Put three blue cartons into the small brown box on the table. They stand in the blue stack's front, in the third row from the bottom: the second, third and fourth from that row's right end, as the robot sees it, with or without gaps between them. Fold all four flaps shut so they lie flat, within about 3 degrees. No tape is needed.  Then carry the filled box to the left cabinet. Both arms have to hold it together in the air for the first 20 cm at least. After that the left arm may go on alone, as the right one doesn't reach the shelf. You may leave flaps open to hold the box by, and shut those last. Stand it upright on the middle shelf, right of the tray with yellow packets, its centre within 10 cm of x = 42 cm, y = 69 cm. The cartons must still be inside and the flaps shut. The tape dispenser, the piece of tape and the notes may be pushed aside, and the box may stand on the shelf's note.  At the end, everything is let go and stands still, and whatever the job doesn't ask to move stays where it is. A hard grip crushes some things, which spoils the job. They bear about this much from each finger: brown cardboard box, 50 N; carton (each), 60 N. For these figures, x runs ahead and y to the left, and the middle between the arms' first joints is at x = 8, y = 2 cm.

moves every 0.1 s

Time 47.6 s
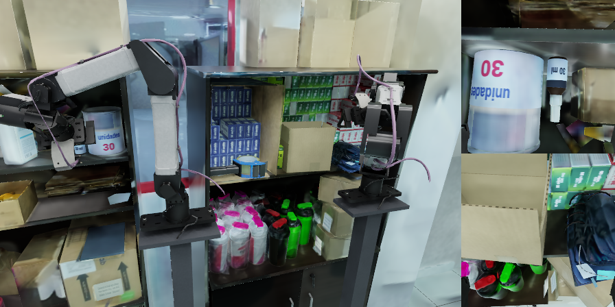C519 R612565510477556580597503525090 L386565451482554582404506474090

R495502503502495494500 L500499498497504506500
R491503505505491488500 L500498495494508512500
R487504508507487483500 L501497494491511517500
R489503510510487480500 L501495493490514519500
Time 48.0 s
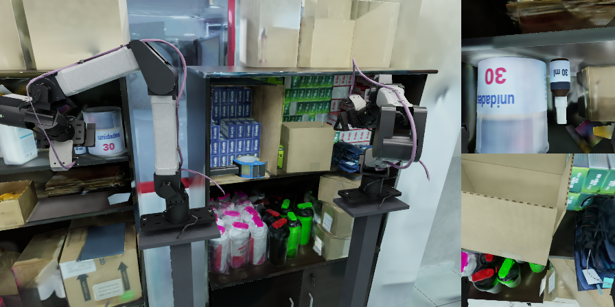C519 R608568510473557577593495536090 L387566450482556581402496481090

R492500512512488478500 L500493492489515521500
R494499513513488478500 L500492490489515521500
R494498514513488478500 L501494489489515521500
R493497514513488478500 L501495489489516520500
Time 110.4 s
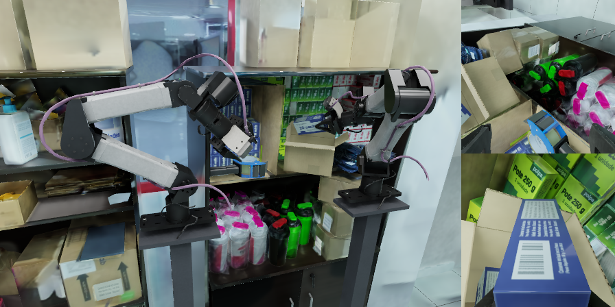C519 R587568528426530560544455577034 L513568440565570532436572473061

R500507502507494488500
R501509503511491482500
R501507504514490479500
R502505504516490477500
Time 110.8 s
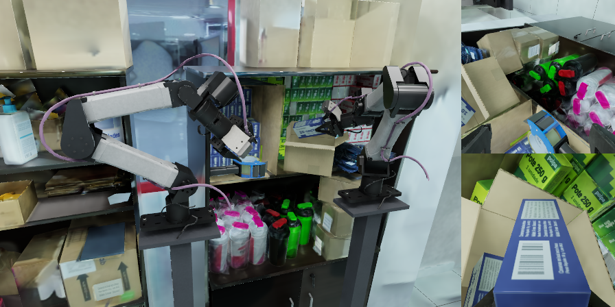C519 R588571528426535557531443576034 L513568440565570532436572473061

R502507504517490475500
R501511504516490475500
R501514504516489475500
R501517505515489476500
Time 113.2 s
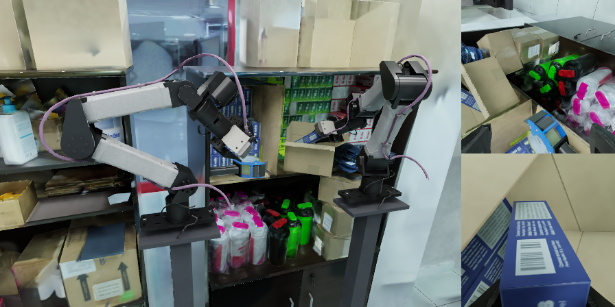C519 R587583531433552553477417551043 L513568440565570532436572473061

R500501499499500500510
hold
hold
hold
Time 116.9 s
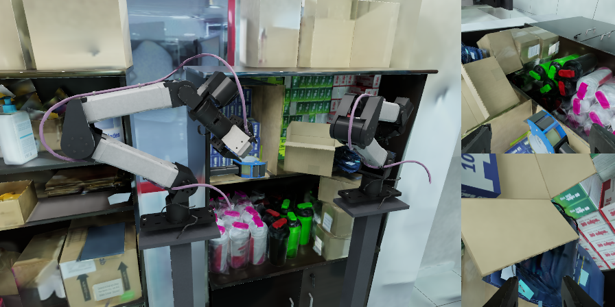C519 R624581513479546586553431549026 L513568440565570532436572473061

R496532504505497504493
R488526509506494502493
R483501515507491501493
R480477521509489500493
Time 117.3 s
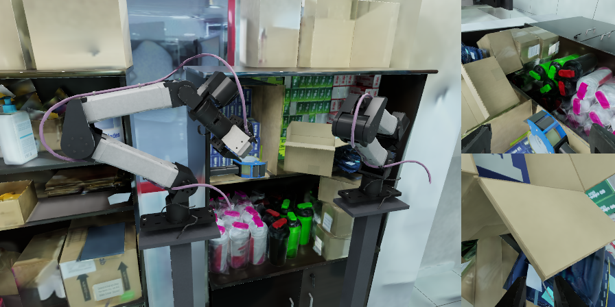C519 R619590515471543585552432552016 L513568440565570532436572473061

R475463521512491501493
R477456518513497503494
R476457518511499503495
R472464519506499503495
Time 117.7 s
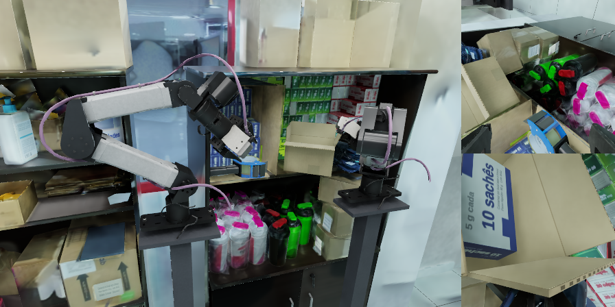C519 R608581519460533585546427550003 L513568440565570532436572473061

R482478516500501503495
R485484520495504499500
R484489525491507495500
R486491521493506494500
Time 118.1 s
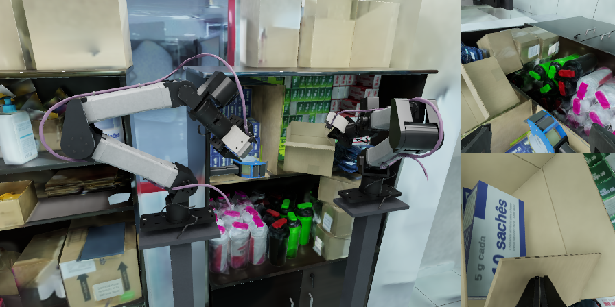C519 R597579523455541579542432560000 L513568440565570532436572473061

R492502521493508493506
R500511522493510492500
R499516520492508492500
R499518516492506493500
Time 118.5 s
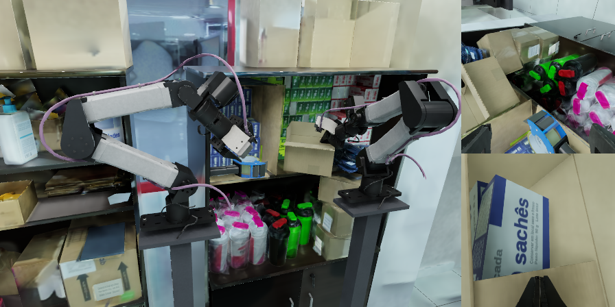C519 R593586527460554574539437567000 L513568440565570532436572473061

R504505513498506496500
R506507505498505497500
R506506501497504498500
R506505501498503498500
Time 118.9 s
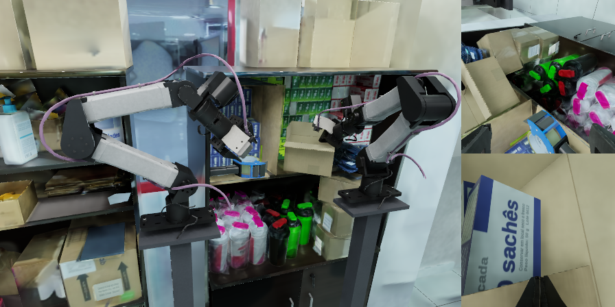C519 R593586530463554575540436566000 L513568440565570532436572473061

R497490504503498501500
R488474508508494504500
R479459512513489507500
R471446516517486510500
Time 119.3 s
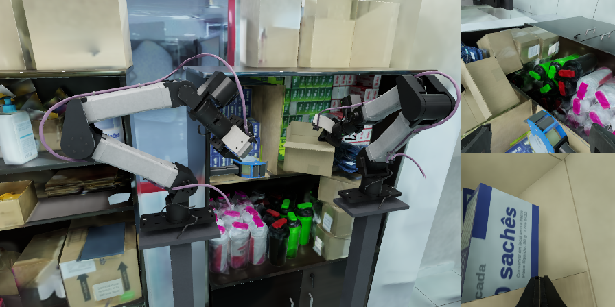C519 R591584531459552575539435565000 L513568440565570532436572473061

R462442519518484511500
R457446519517485511500
R458455518515486510500
R458463518512489509500
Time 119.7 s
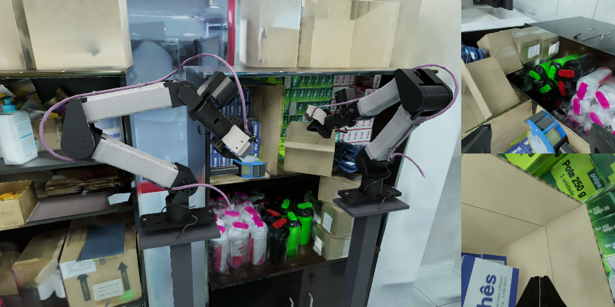C519 R580575535445541573535432564000 L513568440565570532436572473061

R458467519511490508500
R458468519510492507500
R471470517509495506500
R477471516509497506500
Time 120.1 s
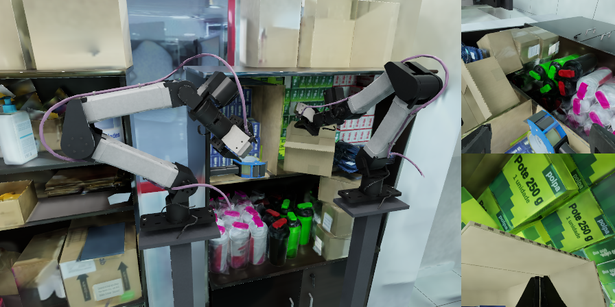C519 R568572539437537569532431566000 L513568440565570532436572473061

R481473515508498506500
R479476514507497505500
R481477513507498504500
R484477512507498504500
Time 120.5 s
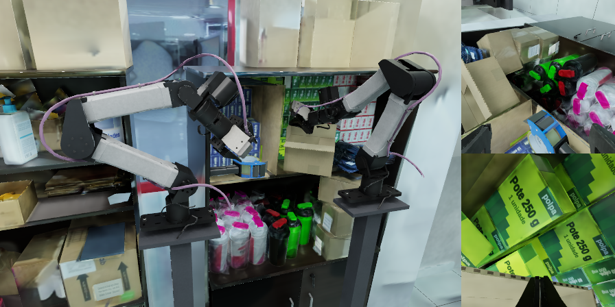C519 R563571541434534567531431566000 L513568440565570532436572473061

R487478511507499504500
R488480510506499504500
R489481510506499504500
R488480510506499504500
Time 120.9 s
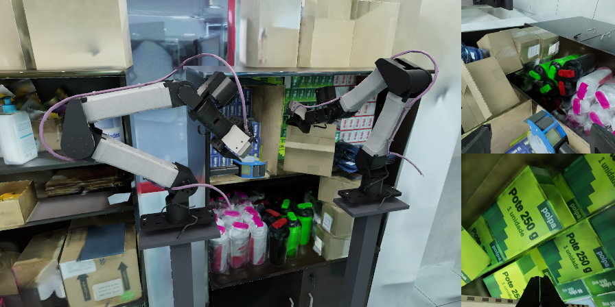C519 R560570542433533566531431565000 L513568440565570532436572473061

R489480510506499504500
R492480509506499503500
R494481508506499503500
R496482507505500503500
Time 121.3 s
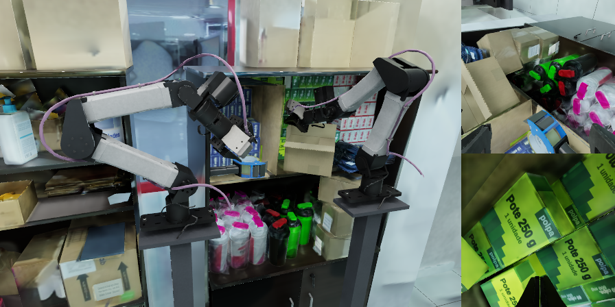C519 R558570543432532566531431565000 L513568440565570532436572473061

R496483507505500503500
R496483506505500503500
R496483506505500503500
R497485505504500502500
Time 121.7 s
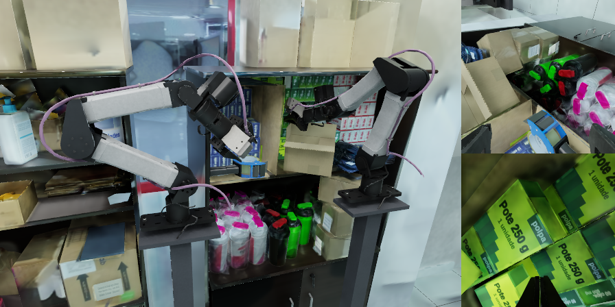C519 R558567544432529567532429563000 L513568440565570532436572473061

R498491503503500501500
R499497502
R500501500
hold
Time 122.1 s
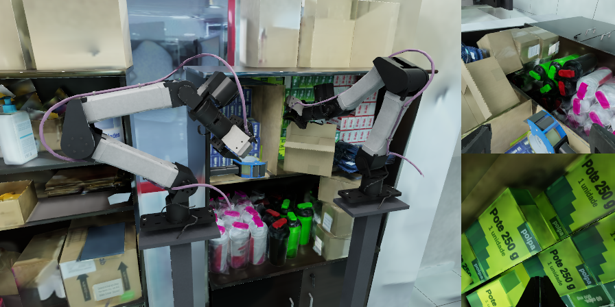C519 R557565545431527567533428562000 L513568440565570532436572473061

hold
hold
R501505500498500498500 L508506511503496501500
R501508499496500496500 L516512523506492501500
R501512499495500495500 L523518533509489502500
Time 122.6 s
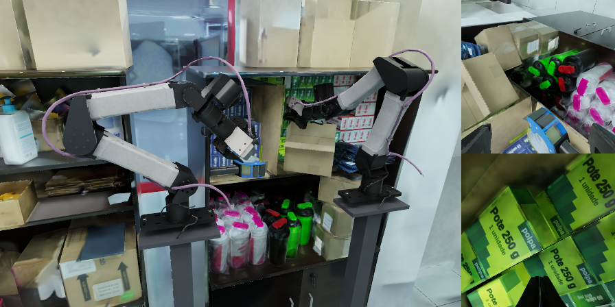C519 R557565545432528567532429562000 L515571443561571535434570473061

R501511499495499495500 L520513528508490500500
R501515499494499494500 L521506531510489497500
R501517499494499492500 L524502535512488494500
R502518499493500492500 L525505538514486494500
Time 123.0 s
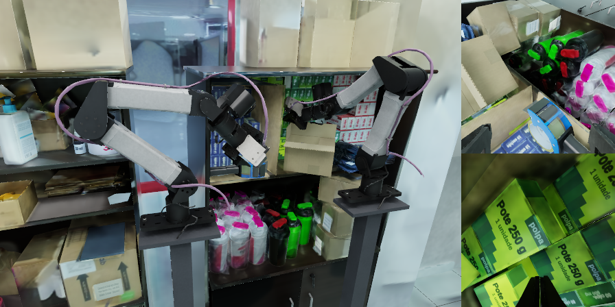C519 R557568545433533566530431566000 L521576452555569547435571473061

R507517497493500492500 L527506542514485494500
R513516494493499492500 L528502544515484492500
R515515493494499492500 L526496540515485490500
R519513492493500493500 L528491540515485487500
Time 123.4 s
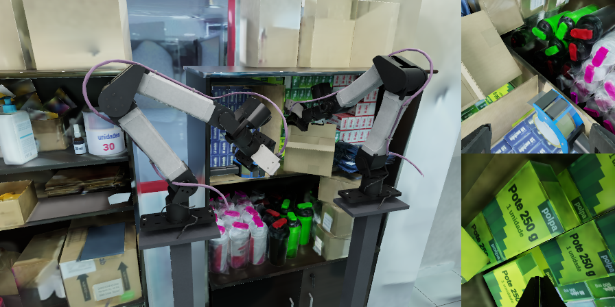C519 R559571544435540564526432569000 L529582462549563560437573474061

R522515490491500494500 L529490540515485486500
R522517490491500494500 L527491537513486486500
R521522489488501495500 L528488538513486485500
R520526488486502495500 L529484540514485483500
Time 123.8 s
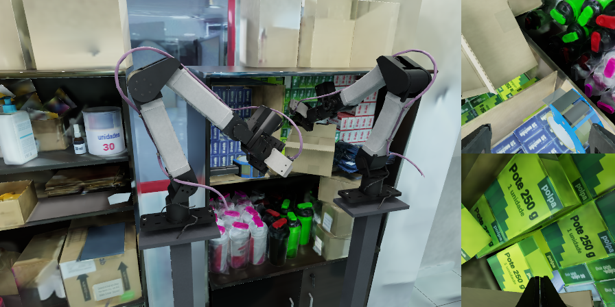C519 R564572544437544564526434571000 L538585470545554571444579475061

R520529487484502495500 L530481540514485482500
R519534486482502494500 L534476541514485480500
R516535484481501495500 L537472541514486477500
R513533485482500495500 L536472541514486477500
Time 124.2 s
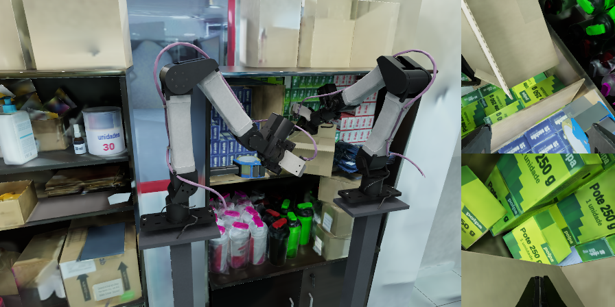C519 R569578542442554560526442577000 L548586480542542580456587478061

R512532486482499495500 L534477540513487477500
R511531486483499495500 L534480539513487477500
R510528487484499496500 L532481537512488477500
R507521488488498497500 L532485536511489476500
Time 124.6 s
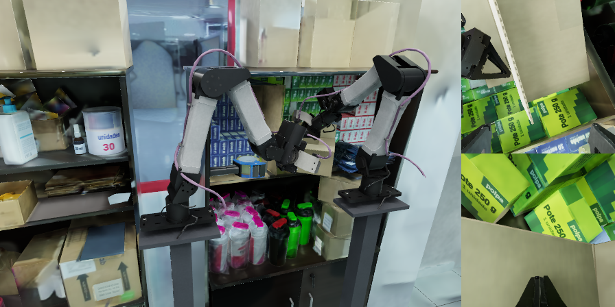C519 R572586540445564554525452584000 L560586489540528587471594483061

R504514490491498498500 L530487536511489475500
R503510490493498499500 L528490534511490476500
R503510490494498499500 L516489524508492481500
R503510490494498499500 L504486514506494486500
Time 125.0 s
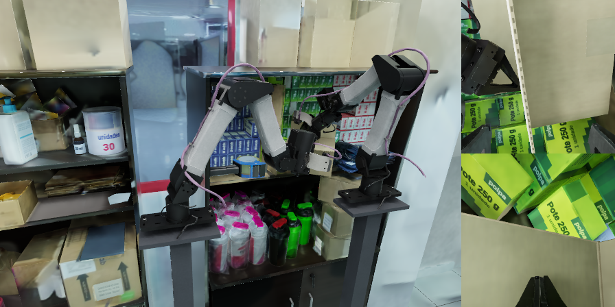C519 R572586540445565552525453585000 L570588496538516591486598488061

R516503486495499502500 L497483509504496490500
R528495483497499504500 L497486508503496492500
R536489480499500506500 L497490508502497494500
R535484478502498507500 L497491507502497494500
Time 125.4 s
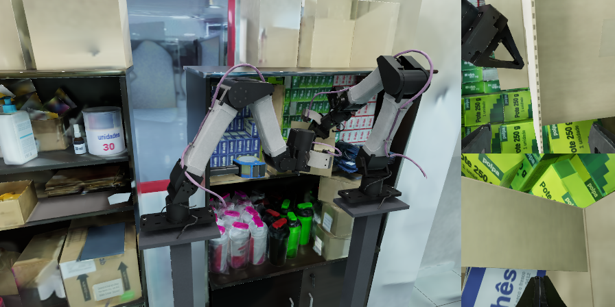C519 R582583538445563554530455584000 L569585497537512592491599490061

R532483478502496508500 L498493506501498495500
R530487479502496508500 L499496504501498497500
R531491479501495508500
R530493480502494509500
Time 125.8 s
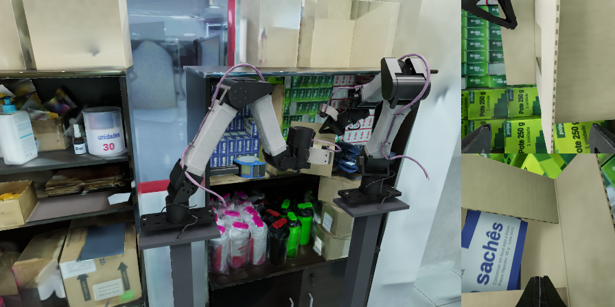C519 R596578535443558558536454581000 L569583499535509593496600492061

R528494482502494508500 L500504500
R515494486503493507500 L500505500
R510492489504492506500 L500504500
R509492491504493506500 L500502499
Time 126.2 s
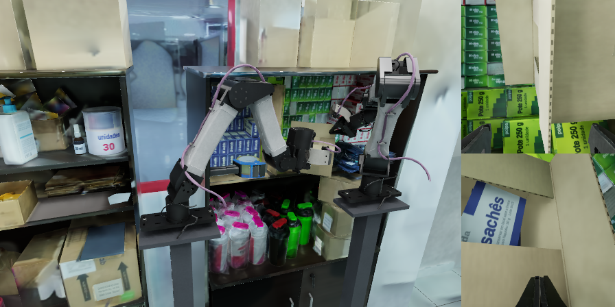C519 R604578532439554558537455581000 L569583499535510593496600491061

R512492492503495505500
R510492493503496505500
R505493493503496505500
R504494493502496505500
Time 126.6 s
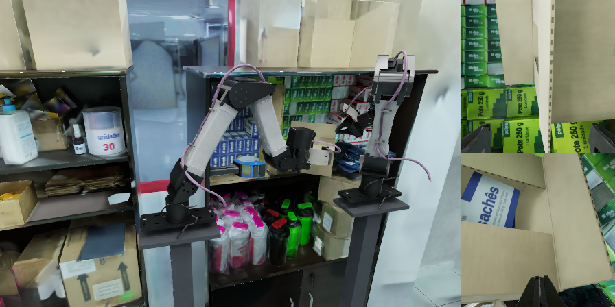C519 R609577531437551558538454581000 L569584499535510593496600491061

R503494494502496504500
R504494495502497504500
R503494495502497504500
R503495495502498504500
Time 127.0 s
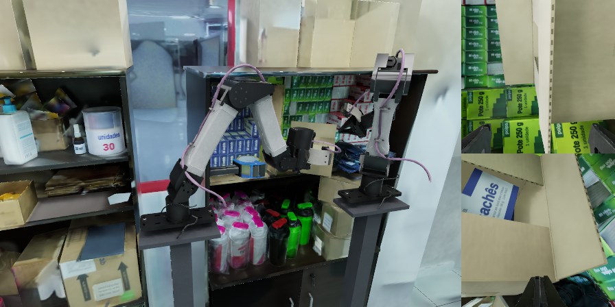C519 R612576530436550558537454580000 L569584499535510593496600491061

R500495496501498504500
R497495496501498503500
R496495497501498503500
R496495497501498503500
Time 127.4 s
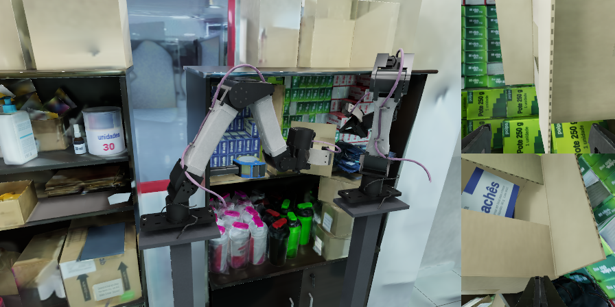C519 R612576530435549558537453580000 L569584499535510593496600491061

R496495498501499503500
R497495498500499503500
R497496498500499503500
R498497499
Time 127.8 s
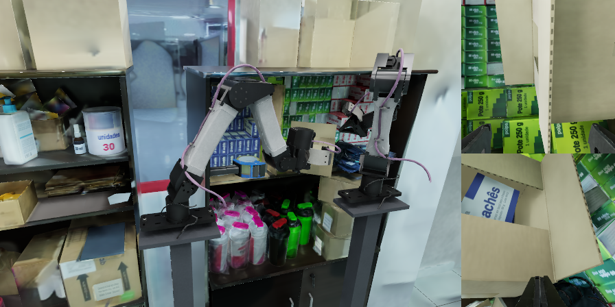C519 R612575529434548558537453580000 L569584499535510593496600491061

hold
hold
hold
hold
R507502506500501495540 L502501507
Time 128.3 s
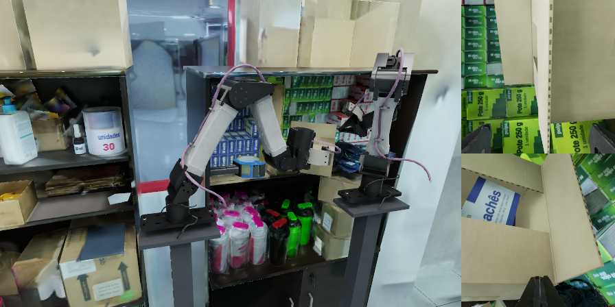C519 R611575529433547558537454581008 L569584499535510593495599491061

R514503512501501490540 L505501514
R515504524501501486540 L507501521
R514507532501501482531 L510502525
R510508526500502485523 L510503525
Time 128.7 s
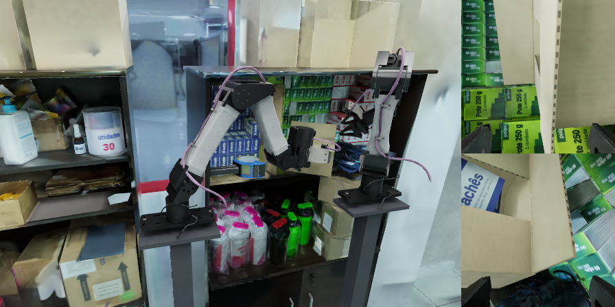C519 R615575536437552558532449580066 L570584504533510594496600491061

R507507516500502490508 L512504524
R499507511499503494500 L512504521499503501500
R490506511499503496500 L511504519499503501500
R485507511499502496500 L510504516500503501500
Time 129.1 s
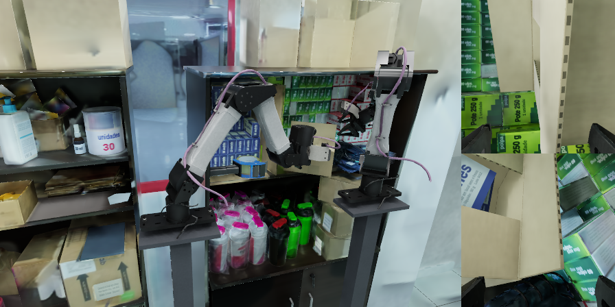C519 R613575539439555558529448580070 L572584510533510594496599491061

R490507508499503497500 L508504511500503501500
R494507506499504497500 L507504510
R495506505499504497500 L507502509
R493506505499504497500 L507500510
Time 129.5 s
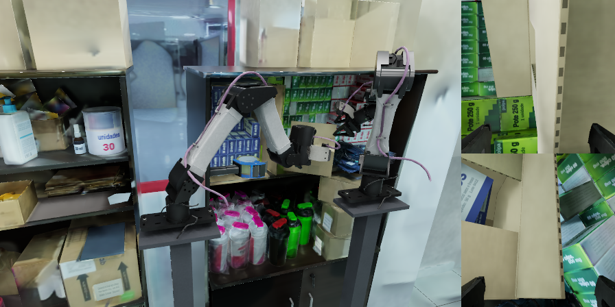C519 R610576541440556557529448581070 L573585512534511594495599491061

R492506504499503497500 L507501511
R493505504500504497500 L506502510
R493505504500503497500 L506503510
R494504504500503498500 L505502509
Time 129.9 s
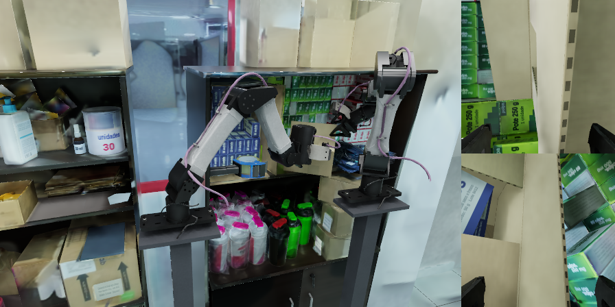C519 R607577542440556557529449581070 L574585514534511594495599491061

R497504503501503498500 L505501507
R500504502501504497500 L505501506
R501505501500503497500 L504501504
R501503501500503497500 L504501504
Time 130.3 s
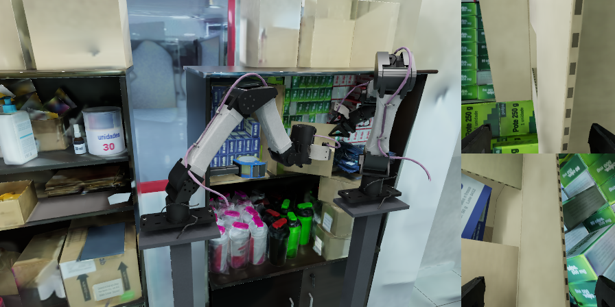C519 R607577543440556557530449581070 L574585515534511594495599490061

R501502501501502497500 L504501504
R500502501501502497500 L504501504
R500502500501502498500 L503501504
R500502500 L502501502
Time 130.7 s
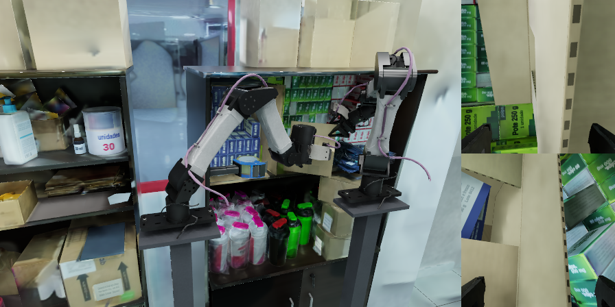C519 R607578543442557558530448580070 L575586516535511593495599491061

hold
hold
hold
hold
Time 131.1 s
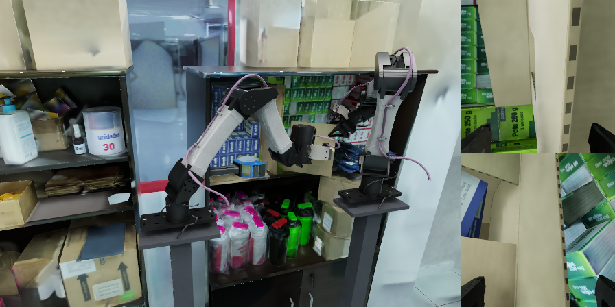C519 R607578543443557559530448580070 L575586516535511593495599491061

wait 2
R499502497501500499494 L500500500500500500494
R498504494502501498494 L500500500500500500494
R498503495501501498488 L500500500500500500488
R499502496502501497488 L500500500500500500488
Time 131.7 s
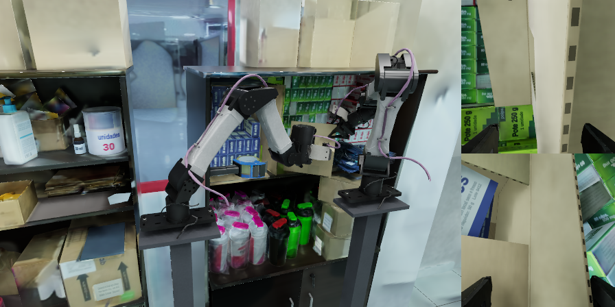C519 R606579541444557560530447579058 L575586516535511593495599491049

R500502498503502497488 L500500500500500500488
R500504497503502497488 L500500500500500500488
R499504496502502497488 L500500500500500500488
R500505497502502496488 L499500500500500500488
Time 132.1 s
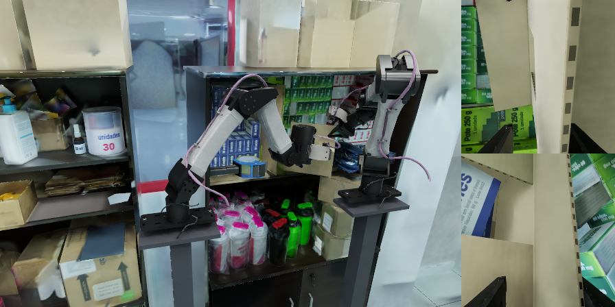C519 R605580540446557562529443577040 L575586516535511593495599491031

R500504498501502497488 L500500500500500500488
R501503499501501498488 L500500500500500500488
R502501501500501499488 L500500500500500500488
R502501501500501499488 L500500500500500500489
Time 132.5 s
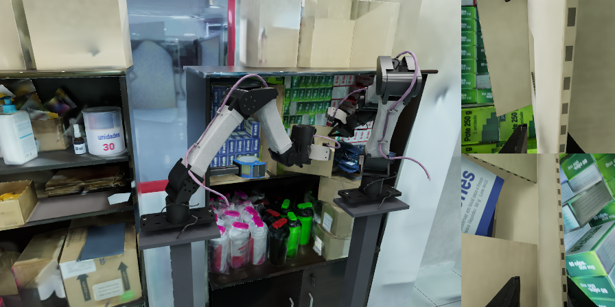C519 R605580539448557563528442576022 L575586516535511593495599491013

R502502501500501499488 L500500500500500500492
R502502501500501500489 L500500500500500500495
R501501501500501500491
R501501500500500500495
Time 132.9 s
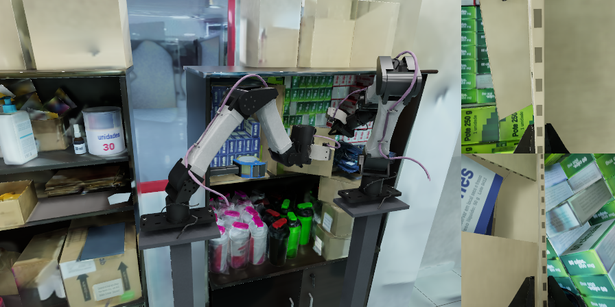C519 R605581539448558563528442576004 L575586516535510593495599491003

hold
hold
hold
R501494499499500500496 L501493499500500500496
R503487498 L503486499
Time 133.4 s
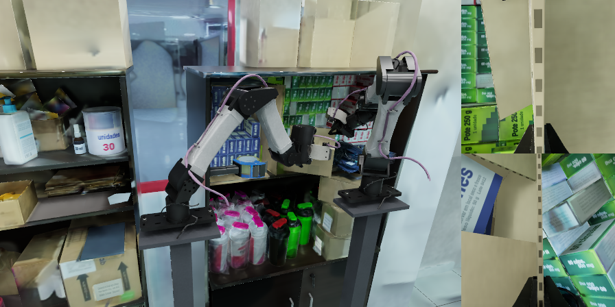C519 R605580539448558563528442576003 L575586516535510593496599491002

R505481494 L506481494
R506477489500499500504 L509476489
R507479480505496499500 L511476479501498501500
R506481473509494498500 L511475472503495501504
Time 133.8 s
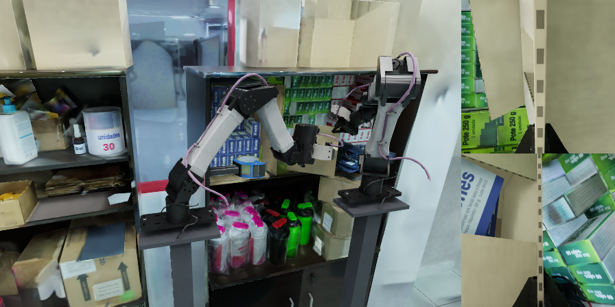C519 R608577536450558564529442576003 L578585513536512592496599488002

R503483464509494498500 L507472463504495500500
R499488458507495498500 L502468457505496499500
R497491460504497500500 L498467460505498500500
R490490459499499502500 L489465461504501499500
